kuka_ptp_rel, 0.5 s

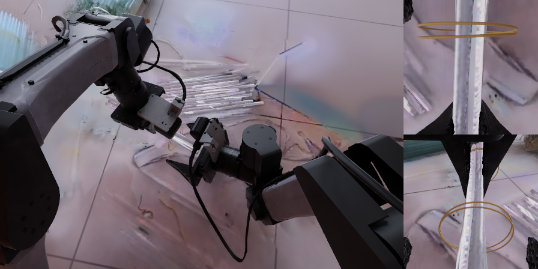R joints 19 114 30 65 -42 -12, 342 16 53, 44 85 -27, 89 -47 -1, 94. L joints -14 126 104 -72 14 107, 384 81 58, -14 -21 -97, -86 52 1, 14. Camera 122 -7 581, 42 -3 -91, -3 -100 2

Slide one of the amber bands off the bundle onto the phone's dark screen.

R: PTP_REL {A1 1.33, A2 1.06, A3 1.79, A4 -0.36, A5 1.23, A6 0.56}
L: GRIP(12.4)
